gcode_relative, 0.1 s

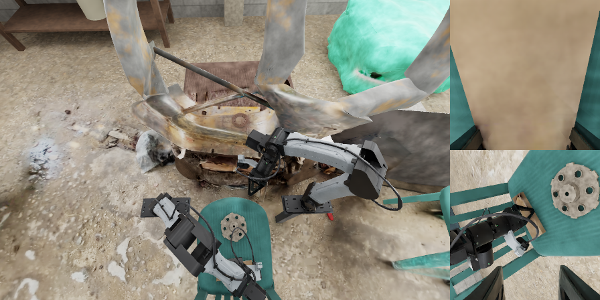R 28 -55 656, -62 41 -67, 54 -39 -74, 41. L -253 15 413, 1 2 -100, -100 -9 -1, 56. Camera -166 47 1362, 46 0 -89, -2 -100 -1

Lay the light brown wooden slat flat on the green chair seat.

T1 G91 G1 X0.0 Y0.0 Z0.0 A0.0 B0.0 C0.0 S39.9
T2 G91 G1 X0.0 Y0.0 Z0.0 A0.0 B0.0 C0.0 S95.0
